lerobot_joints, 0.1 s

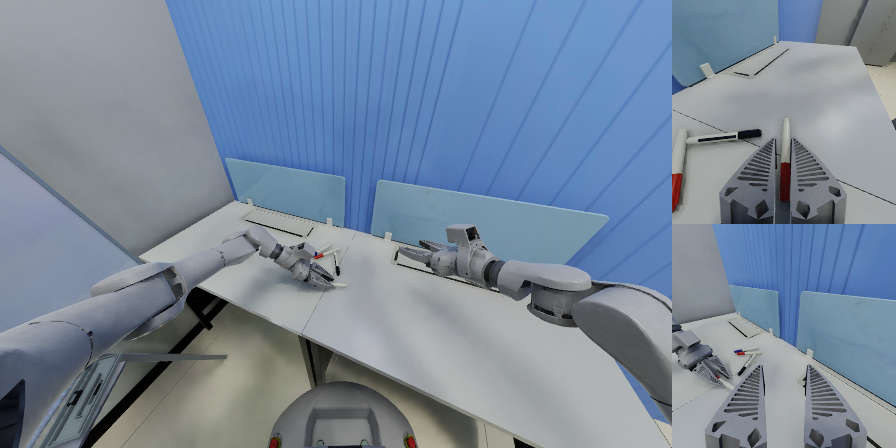R joints -78 -37 25 -145 48 -54 5, 520 -231 230, 82 34 -46, 38 -92 0, 74. L joints 3 35 64 -54 -22 -7 -66, 543 43 20, -2 -75 -67, -100 3 0, 25. Base. Camera 54 23 664, 81 -1 -59, -1 -100 0
{"right_j1.pos": -78.0, "right_j2.pos": -37.2, "right_j3.pos": 25.0, "right_j4.pos": -144.6, "right_j5.pos": 47.6, "right_j6.pos": -54.4, "right_j7.pos": 4.6, "right_grip.pos": 62, "left_j1.pos": 2.9, "left_j2.pos": 35.4, "left_j3.pos": 64.0, "left_j4.pos": -53.8, "left_j5.pos": -22.0, "left_j6.pos": -6.8, "left_j7.pos": -65.8, "left_grip.pos": 21, "forward.pos": 0.0, "left.pos": 0.0, "turn_left.pos": 0.0}

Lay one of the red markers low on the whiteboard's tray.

{"right_j1.pos": -78.0, "right_j2.pos": -37.2, "right_j3.pos": 25.0, "right_j4.pos": -144.6, "right_j5.pos": 47.6, "right_j6.pos": -54.4, "right_j7.pos": 4.6, "right_grip.pos": 63, "left_j1.pos": 2.3, "left_j2.pos": 35.9, "left_j3.pos": 66.1, "left_j4.pos": -54.1, "left_j5.pos": -23.7, "left_j6.pos": -7.0, "left_j7.pos": -65.1, "left_grip.pos": 14, "forward.pos": 0.0, "left.pos": 0.1, "turn_left.pos": 0.0}
